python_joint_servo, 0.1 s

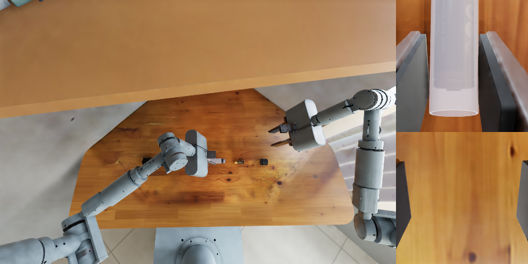R joints 149 -70 -90 -93 43 114 -79, 528 -308 97, 0 35 -93, 100 1 0, 51. L joints -126 -99 148 -98 -11 83 30, 451 -56 30, 0 -47 -88, -100 -2 1, 21. Base. Head 0 69. Camera 302 1 752, 36 0 -93, 0 -100 0
right.servo_j([2.593, -1.226, -1.577, -1.619, 0.756, 1.997, -1.381])
right.gripper.move(0.051)
left.servo_j([-2.205, -1.733, 2.588, -1.718, -0.195, 1.457, 0.522])
left.gripper.move(0.021)
base.move(0.000, 0.000, 0.000)
head.move(0.000, 1.199)

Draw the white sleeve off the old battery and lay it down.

right.gripper.move(0.050)
left.servo_j([-2.251, -1.754, 2.631, -1.717, -0.152, 1.608, 0.463])
left.gripper.move(0.015)
base.move(0.000, 0.000, 0.001)
head.move(0.000, 1.196)
